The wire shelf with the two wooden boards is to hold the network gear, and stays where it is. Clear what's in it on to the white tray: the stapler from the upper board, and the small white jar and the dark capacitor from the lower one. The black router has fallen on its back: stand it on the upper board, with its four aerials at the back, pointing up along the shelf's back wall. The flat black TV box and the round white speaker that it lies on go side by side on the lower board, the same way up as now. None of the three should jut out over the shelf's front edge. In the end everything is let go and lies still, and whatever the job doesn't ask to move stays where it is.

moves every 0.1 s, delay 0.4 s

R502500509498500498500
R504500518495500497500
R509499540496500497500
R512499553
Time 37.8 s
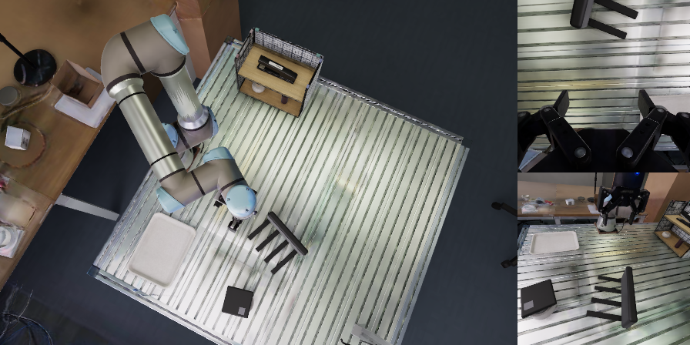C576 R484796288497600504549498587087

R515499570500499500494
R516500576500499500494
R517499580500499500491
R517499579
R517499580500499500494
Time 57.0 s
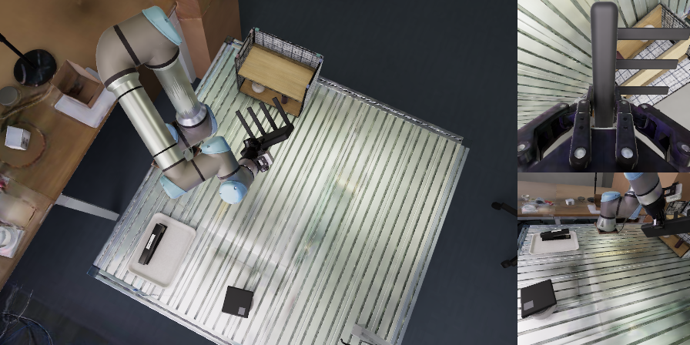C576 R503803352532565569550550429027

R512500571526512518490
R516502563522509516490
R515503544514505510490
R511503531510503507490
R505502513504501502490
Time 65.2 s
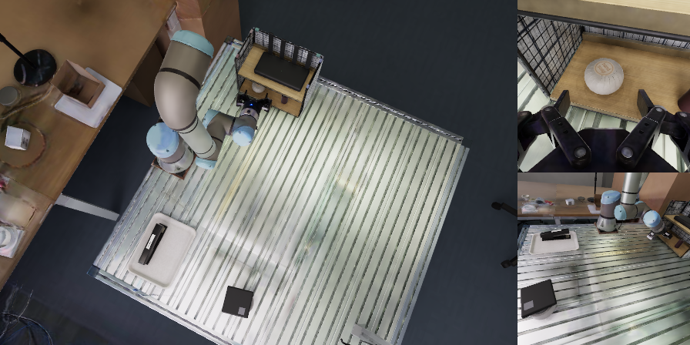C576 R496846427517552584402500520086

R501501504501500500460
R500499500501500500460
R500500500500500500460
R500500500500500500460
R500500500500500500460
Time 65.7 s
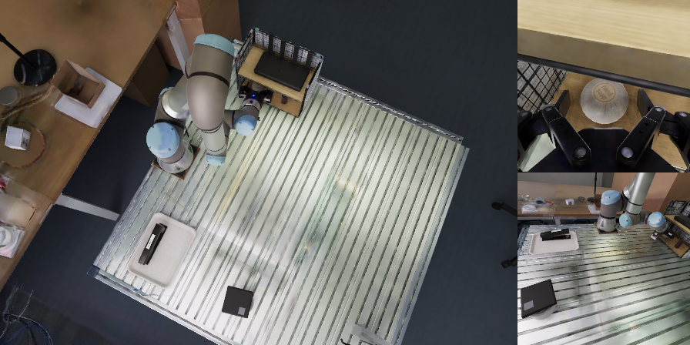C576 R498848439517552584402500520077

R499494493500500500460
R498489487
R496485473
R495487465
R495488456
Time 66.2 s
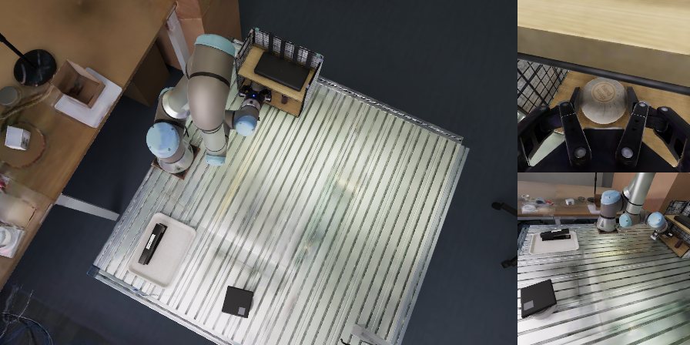C576 R498848438517551584402500519060

R496490455
R500491450499499499490
R503492447499498499490
R511492437500496499490
R516492430500494500490
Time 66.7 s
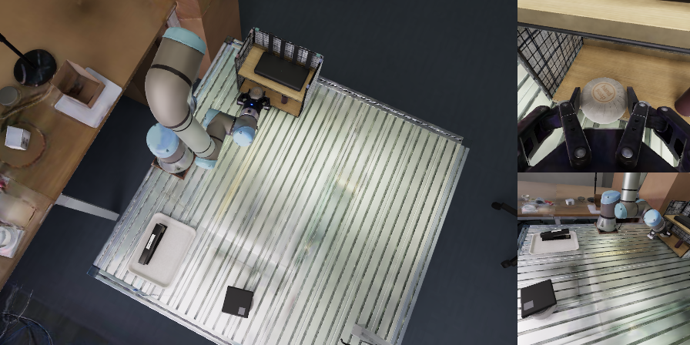C576 R496843425516551584402499519060

R523493426500493500490
R525495428500492500490
R524496429500492500490
R522496427500492500490
R515495426500491500490
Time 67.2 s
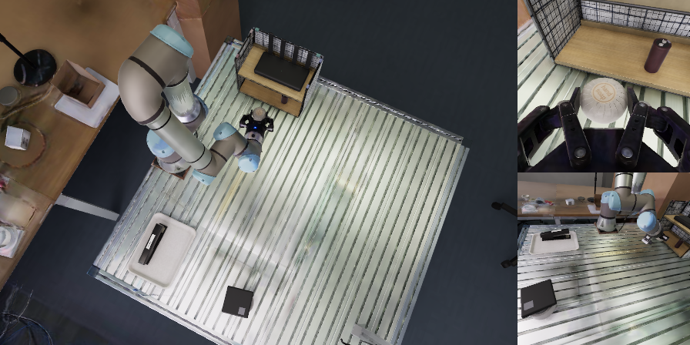C576 R499839397512551585401500514060

R512495425500491500490
R504495425500490500490
R499495425500490500490
R489495426500489500490
R483495427500489500490
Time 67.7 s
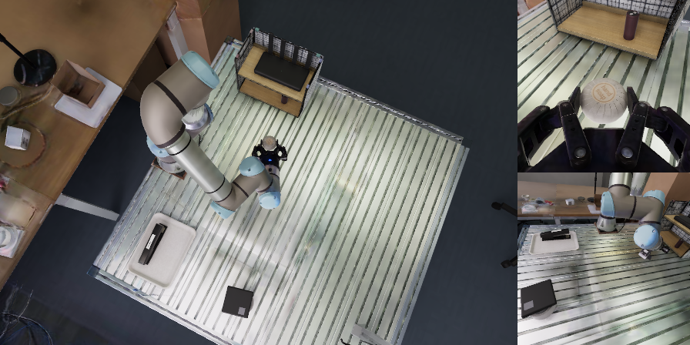C576 R509837364501551586400500501060

R474495429500489500490
R469494431500489500490
R459494437500489500490
R453495440500490500490
R445495446500490500490
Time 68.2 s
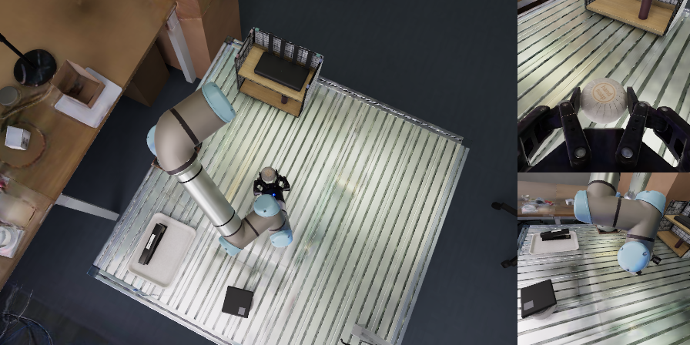C576 R506835334488552585401500486060

R442495449500490500490
R438495456500490500490
R436495459500491500490
R433495464500492500490
R431495467500492500490
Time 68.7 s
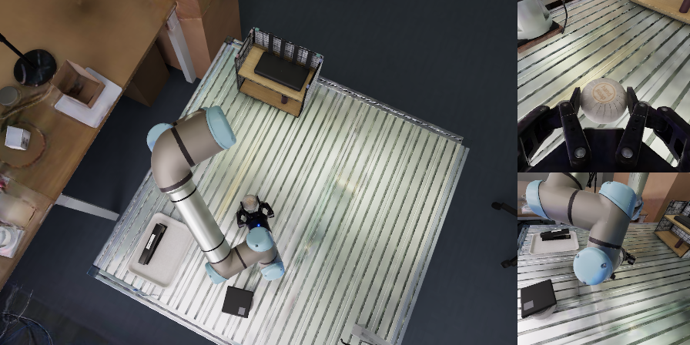C576 R485832303472552581405500468060

R429495471500492500490
R429495473500492500490
R428496475500493500490
R428498477500493500490
R431510479500494500490
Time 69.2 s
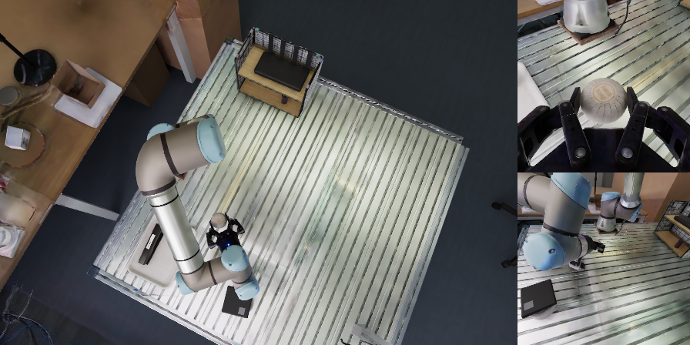C576 R455830286461552576411500455060

R435521479500494500490
R451535481500496500490
R463541485
R480536491
R487526494
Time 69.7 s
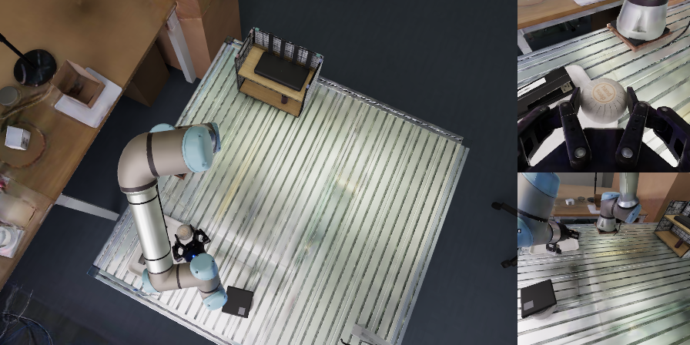C576 R423831275453552572416500445060

R496512497
R498506499
hold
hold
hold
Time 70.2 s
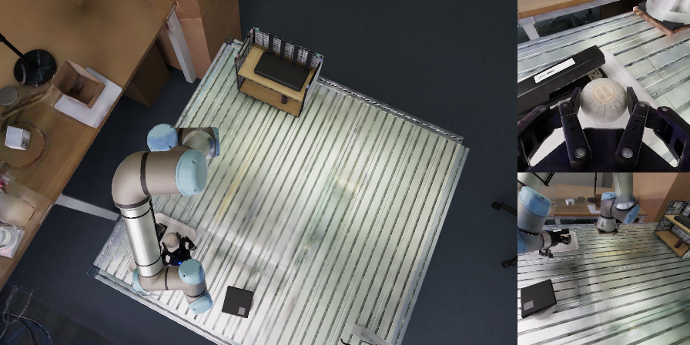C576 R410845270451552570418500443060

hold
R500505500
R500509500
R500512500
R500512501
R500508501500499500517
R500503500500499500517
R500500500500500500517
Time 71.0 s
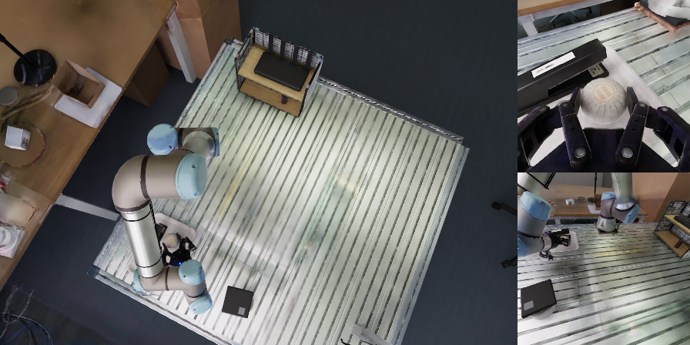C576 R410848270451552570418500443060

R500499500500500500513
hold
hold
hold
R502491497
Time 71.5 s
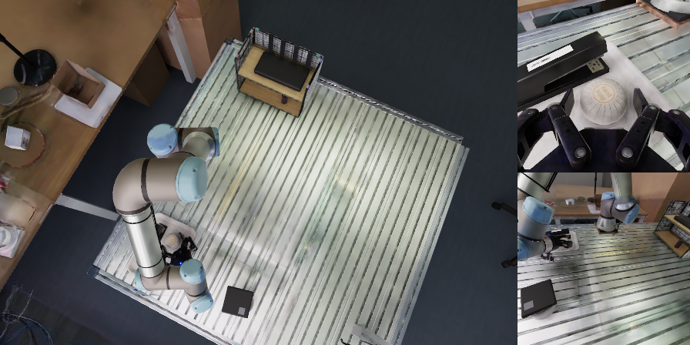C576 R410851270451551570418500443077

R504483495
R508467489501502499500
R511458485502503498500
R513463481504507496500
R514475481506510494500
R516488479510516489500
R518492477512519486500
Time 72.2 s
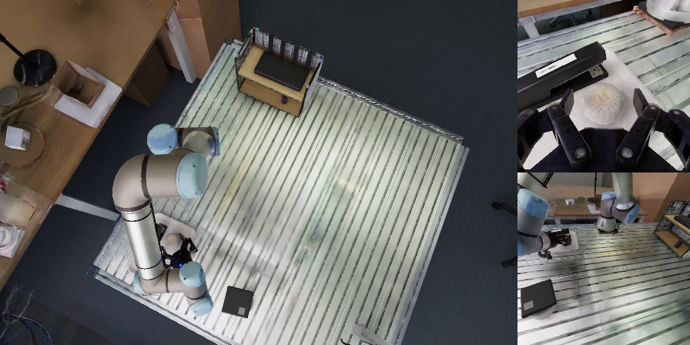C576 R411843268452551571417501444077

R519495475511522482500
R519495475510523482500
R519495475507523480494
R519495474506523480494
R519495474503523479493
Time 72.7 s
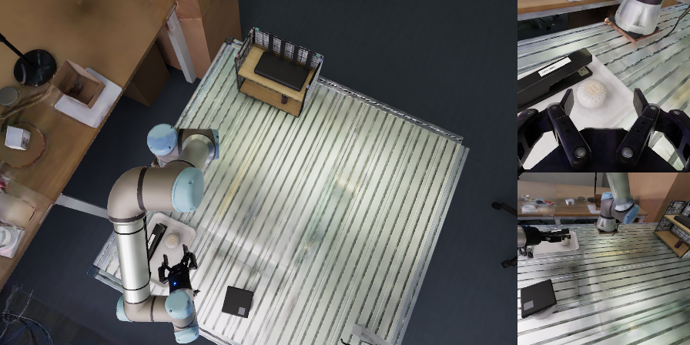C576 R418834259472547584410517460077

R519495474502523479500
R519495474499523479500
R518495474498523479500
R518495474495524480500
R518495474494524481500
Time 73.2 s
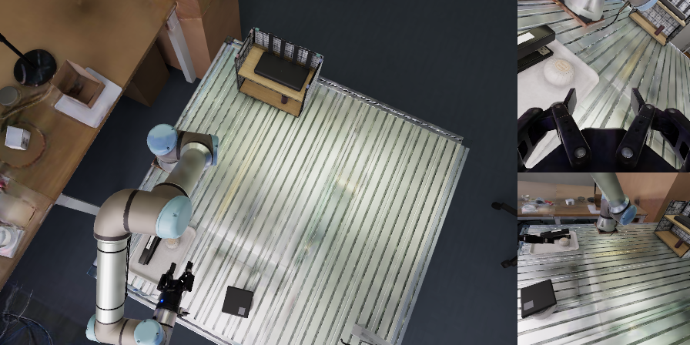C576 R427831247522538590414551499071

R518495474491524482500
R517494474490524482500
R517494474487524483494
R516494474486525484494
R517496475485525487493
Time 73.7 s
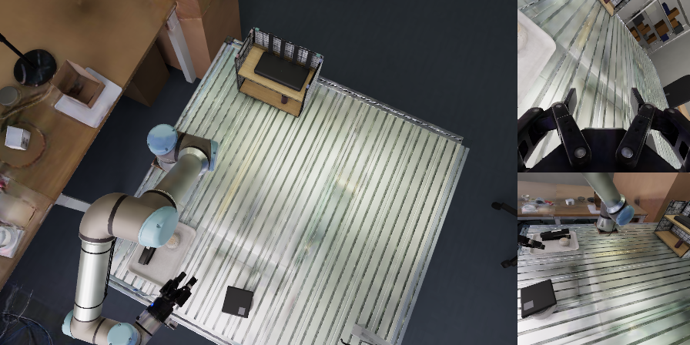C576 R436829235563529572439576523070

R517499476484525488500
R520507477483525490500
R521513478482525490500
R522522483483523493500
R521527486484521495500
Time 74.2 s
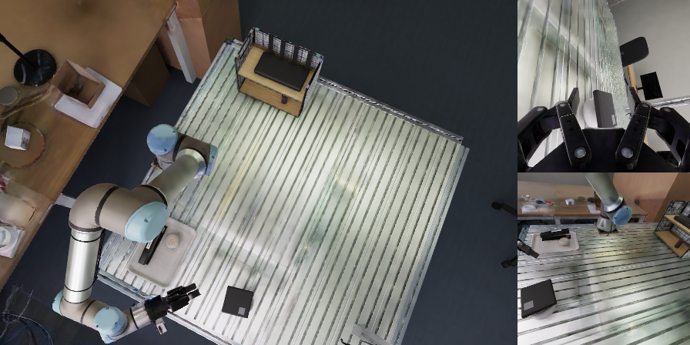C576 R444827223591521536470592523064

R517526492488515497500
R512521495492510498500
R506512498497504499500
R503506500
hold
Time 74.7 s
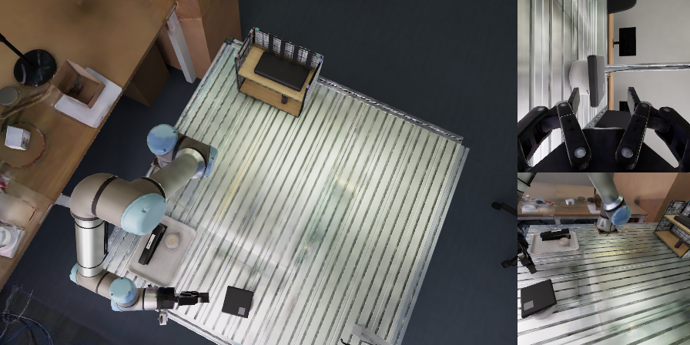C576 R453834216599514500486599507063

hold
hold
R508500500
R516500499
R529500498
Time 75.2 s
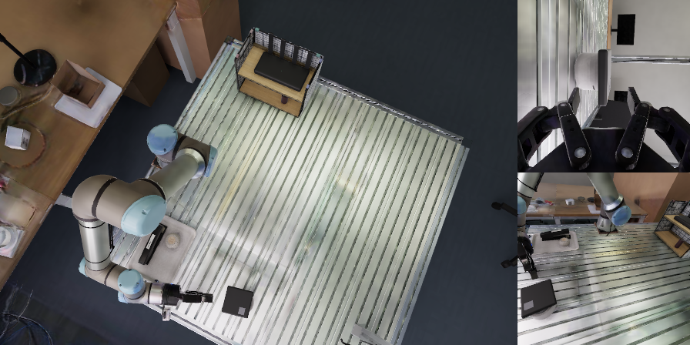C576 R456839214599512490488599502063

R536499497
R533499497499500500495
R524499497499500500495
R511499498500500500460
R505499500500500500460
R500499500500500500460
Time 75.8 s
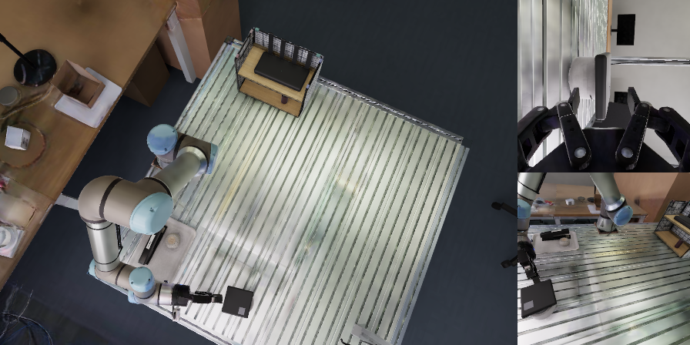C576 R464839214599512490488599502063

R500499500500500500460
R499499500500500500473
R499499500500500500483
R499499500499500500484
R499499499500500500484
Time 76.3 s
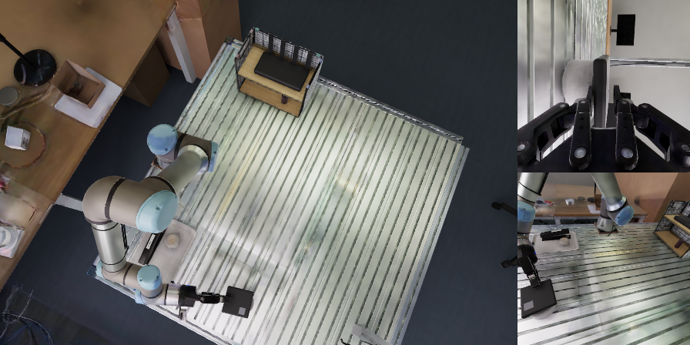C576 R471839213599512490488599501022

hold
hold
hold
hold
R501491501500500502490
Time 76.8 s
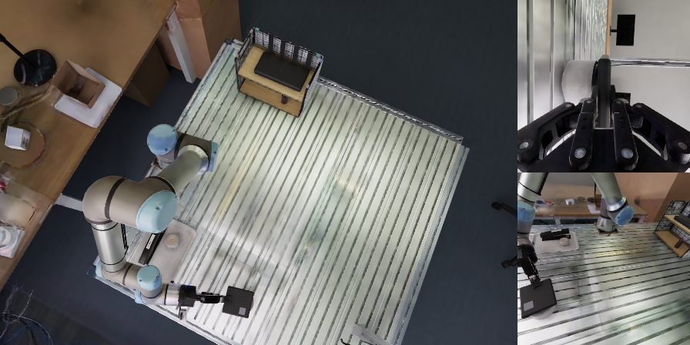C576 R470839213599512490488599501017

R501482501
R509472508500498504490
R516470514500495505490
R532480529500489505490
R542493539500485503490
R550503554500481501490
